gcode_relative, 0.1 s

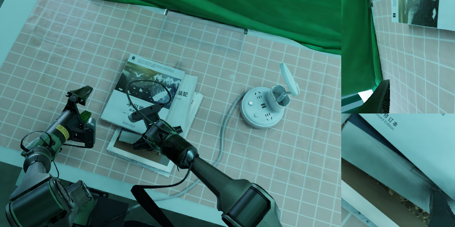R 238 143 49, 16 14 -98, 62 -78 -1, 24. L 268 362 111, 87 -11 -48, -48 7 -88, 96. Camera 23 31 1032, 29 9 -95, 30 -96 0

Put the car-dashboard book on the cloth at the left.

T1 G91 G1 X0.8 Y2.9 Z-0.4 A0.1 B0.0 C-0.4 S26.0
T2 G91 G1 X-0.5 Y-0.2 Z0.2 A0.2 B0.1 C-0.3 S95.3
